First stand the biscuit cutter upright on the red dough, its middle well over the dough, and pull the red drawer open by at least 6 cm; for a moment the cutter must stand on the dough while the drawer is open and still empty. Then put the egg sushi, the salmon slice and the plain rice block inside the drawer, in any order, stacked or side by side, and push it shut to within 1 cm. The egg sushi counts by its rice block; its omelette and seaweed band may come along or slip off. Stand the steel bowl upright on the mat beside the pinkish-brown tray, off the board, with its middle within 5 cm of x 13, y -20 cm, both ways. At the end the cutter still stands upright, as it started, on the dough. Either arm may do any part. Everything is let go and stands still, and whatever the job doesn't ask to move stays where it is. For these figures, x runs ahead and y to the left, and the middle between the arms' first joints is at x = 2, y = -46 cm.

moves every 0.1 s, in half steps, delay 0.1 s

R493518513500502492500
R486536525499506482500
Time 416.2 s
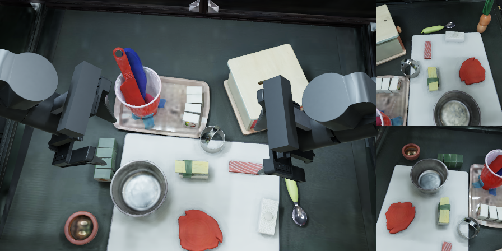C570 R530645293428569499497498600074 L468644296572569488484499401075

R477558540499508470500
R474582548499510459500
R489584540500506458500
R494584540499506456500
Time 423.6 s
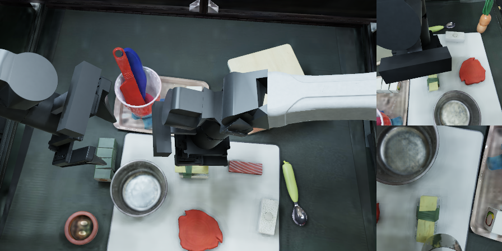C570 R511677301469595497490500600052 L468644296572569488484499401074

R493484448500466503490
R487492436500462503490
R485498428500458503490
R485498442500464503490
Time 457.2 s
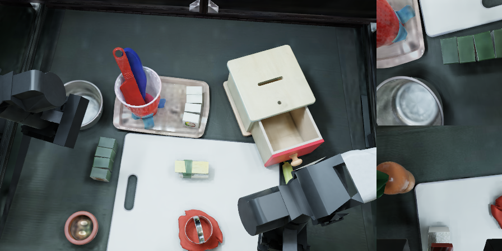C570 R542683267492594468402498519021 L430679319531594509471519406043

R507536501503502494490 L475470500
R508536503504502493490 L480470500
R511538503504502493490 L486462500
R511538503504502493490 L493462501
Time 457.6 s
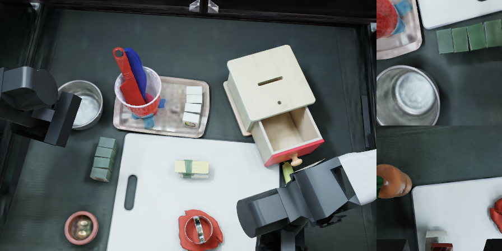C570 R541684266490594467402496519021 L427676318528596509471517406043

R513536504504502493490 L494470503
R513534504504502490490 L494476503
R513534504504502490490 L494474503
R513536504504502490490 L494470503
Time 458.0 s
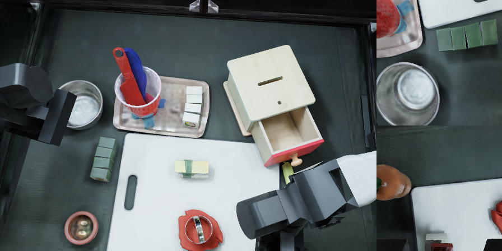C570 R541686265491594467402497518021 L426673318527596509471517406043

R511534503504504493490 L497468503503500494500
R511532503504502493490 L497474503504500496500
R514530503504502493490 L499482504504500496500
R514528506504502493490 L500486503
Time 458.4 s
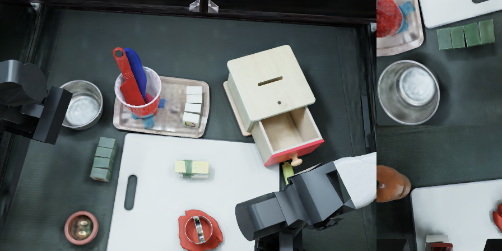C570 R541687265491594467402497518021 L425670318528596509471517406043

R513528507504504493490 L501488504504498496500
R513528507504504493490 L503488506504498496500
R511524506504502493490 L503488506503498494500
R506514503 L504488504503498494500
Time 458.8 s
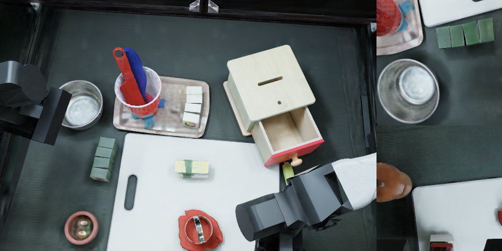C570 R542689265492594468402498519021 L424670318527596509471517406043

R506508503 L503490503
R506504503 L501496501
R506502503
hold
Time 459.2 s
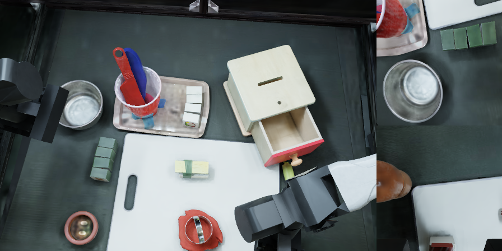C570 R542690265493595469402499519021 L425668318530595511472519406043

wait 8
R504470504500502497490
R504442507
R506400520500514500490
R496362530497522506490
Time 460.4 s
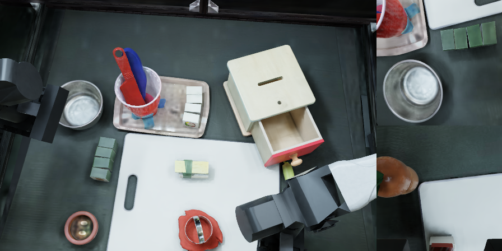C570 R544688266497596471402503520021 L425668318530595511472519406043

R496356552496538510490
R504368569497546508490
R515402578499552504490
R521428578499554501490
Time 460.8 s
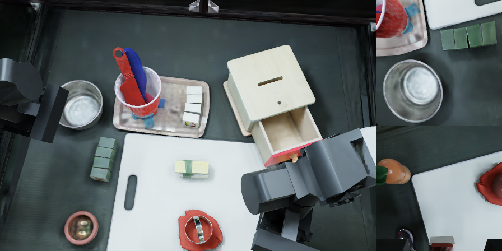C570 R543670274489595471407501537021 L425668318530595511472519406043

R517446576500554503490
R510452575499554507490
R506456574499554510490
R503462574500554511490
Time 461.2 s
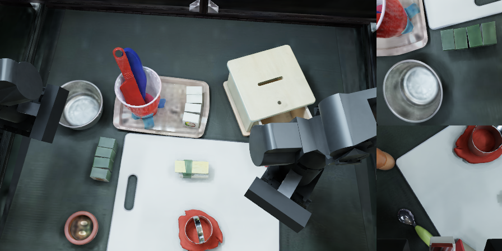C570 R547665287485596476421503562021 L425668318530595511472519406043

R503470574500554511490
R504478575501554510490
R504484572501550510490
R504488569501546510490
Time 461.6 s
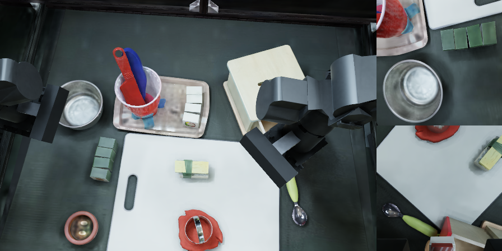C570 R549663299479596481442503581021 L425668318530595511472519406043

R497492557501536513490
R493496547503528514490
R489504534503522514490
R486510528503520514490
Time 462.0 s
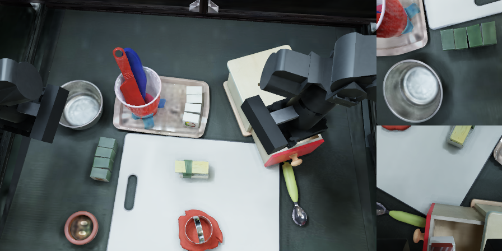C570 R552665308478596486459504591021 L425668318530595511472519406043

R482516521503516517490
R479520516504512518490
R476526513504508518490
R473526513504506518490
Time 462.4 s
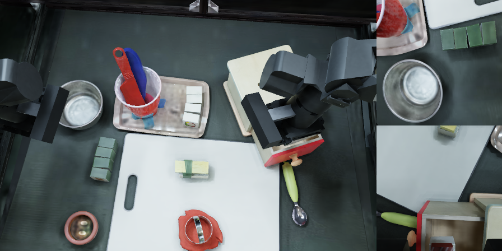C570 R554672310479597487465505594021 L425668318529595511472519406043

R470514513506504520490
R469510514506502520490
R472508511504502518490
R472506511504502518490
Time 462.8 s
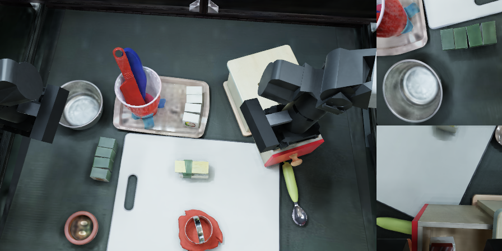C570 R554678309478597487466505594021 L425668318529595511472519406043

R473504513504502518490
R473502513504502516490
R475500511504502516490
R475500511504502516490
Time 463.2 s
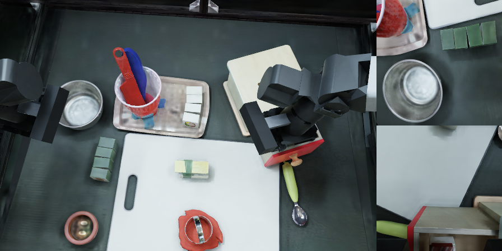C570 R553681310477596488466504594021 L425668318529595511472519406043

R476504510504502516490
R476498510503502514490
R476492510503502514490
R476490510503500514490
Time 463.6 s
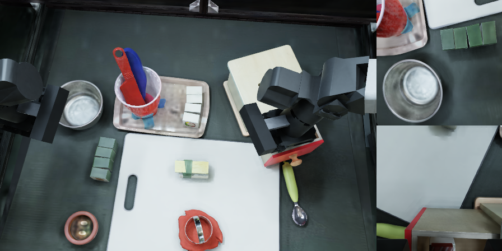C570 R553683309476596487467504594021 L425668318529595511472519406043

R476490510503500514490
R476490513504500513490
R476490513504502513490
R477490511504500513490
R477492508504500513490
R483494506503500508490
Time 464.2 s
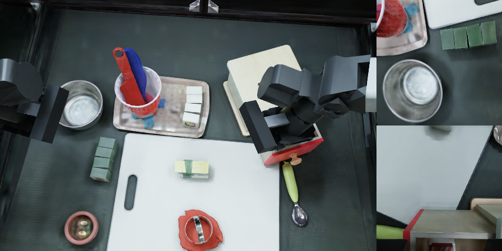C570 R552682311473596489467502594021 L425668318529595511472519406043

R497496500
R506496497
R510496496
R510498496
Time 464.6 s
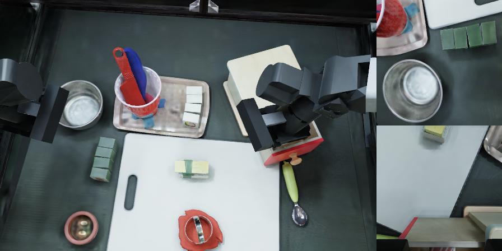C570 R549682312469595490467499595021 L425668318529595511472519406043

R510498496
R508498497
R508500497
R504500499
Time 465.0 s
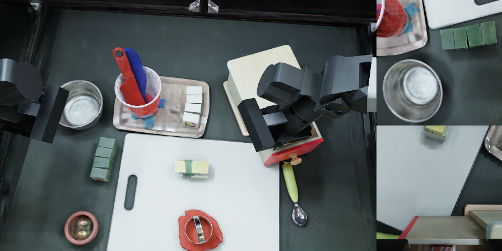C570 R550682311470595490467500595021 L425668318529595511472519406043

hold
hold
hold
hold
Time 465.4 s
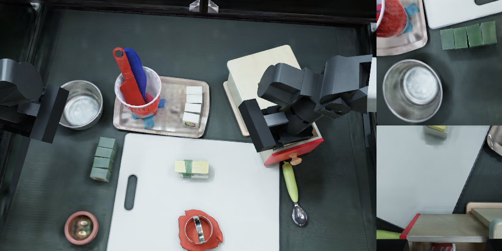C570 R551682311471595490467500595021 L425668318529595511472519406043

R497498500500500503514
R497498500500500503510
R497498500501500501510
hold
R494474500
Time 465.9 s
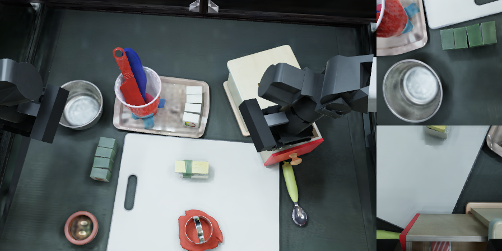C570 R551682311471595490467500595029 L425668318529595511472519406043

R493448499
R469416489500508500500
R446400477500514497500
R434430467499520490500
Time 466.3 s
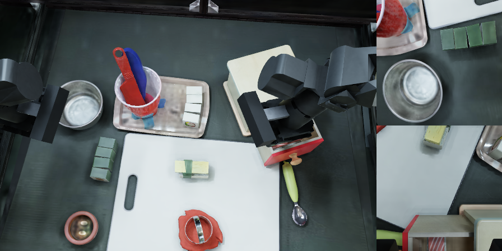C570 R547672311467594492468498595030 L425668318529595511472519406043

R435474463496526482500
R446510463494530475500
R448526465497532475500
R438526466497532480500
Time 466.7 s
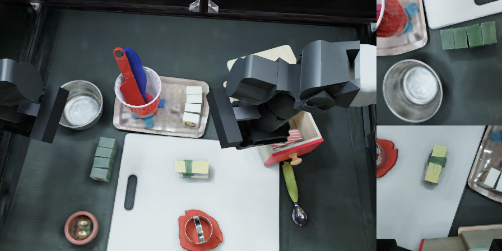C570 R533664305469595493477499597030 L425668318529595511472519406043

R441524472500530486500
R446526477499528487500
R455528480499524487500
R462526482500520489500
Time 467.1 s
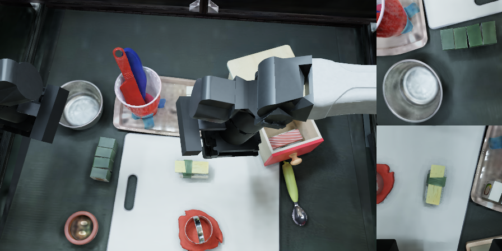C570 R522666301473596496488500599030 L425668318529595511472519406043

R469526483500516489500
R476526484500514489500
R480524489499512490500
R484524490499510490500
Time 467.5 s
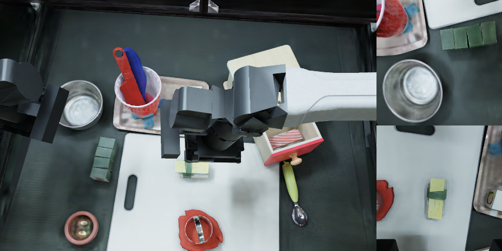C570 R517668299474597498496501600030 L425668318529595511472519406043

R492522492500508492500
R490522490500506492500
R489522489500506492500
R484522490500506492500
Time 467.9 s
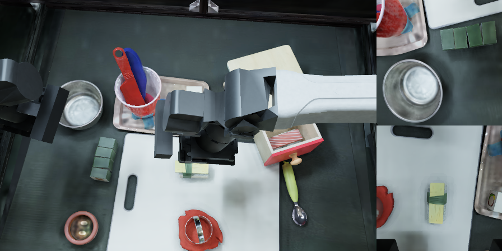C570 R515669298475597499499501600030 L425668318529595511472519406043

R484524490500506492500
R493524493500504492500
R499522493500502492500
R501520493500502492500
